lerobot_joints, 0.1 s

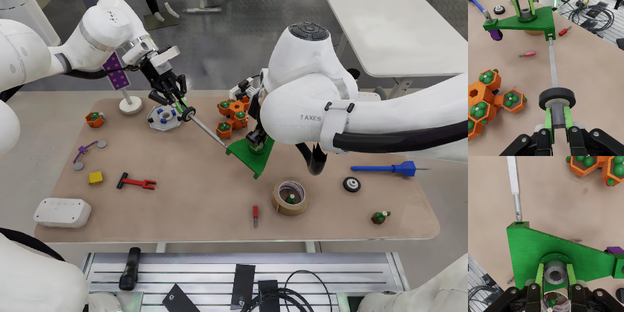R joints 42 -8 -4 -127 6 129 -13, 413 -58 162, 6 18 -98, 76 -65 -7, 30. L joints -159 -33 142 -82 -23 84 116, 543 172 174, -53 -54 -65, -76 65 8, 17. Camera -10 -1 721, 56 2 -83, 0 -100 -2
{"right_j1.pos": 42.2, "right_j2.pos": -8.2, "right_j3.pos": -3.8, "right_j4.pos": -127.5, "right_j5.pos": 6.0, "right_j6.pos": 128.9, "right_j7.pos": -12.9, "right_grip.pos": 35, "left_j1.pos": -158.5, "left_j2.pos": -33.3, "left_j3.pos": 142.2, "left_j4.pos": -81.8, "left_j5.pos": -22.5, "left_j6.pos": 84.3, "left_j7.pos": 115.6, "left_grip.pos": 19}

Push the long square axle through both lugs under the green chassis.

{"right_j1.pos": 42.2, "right_j2.pos": -8.2, "right_j3.pos": -3.8, "right_j4.pos": -127.5, "right_j5.pos": 6.0, "right_j6.pos": 128.9, "right_j7.pos": -12.9, "right_grip.pos": 0, "left_j1.pos": -158.5, "left_j2.pos": -33.0, "left_j3.pos": 142.1, "left_j4.pos": -82.7, "left_j5.pos": -23.4, "left_j6.pos": 84.6, "left_j7.pos": 115.7, "left_grip.pos": 0}
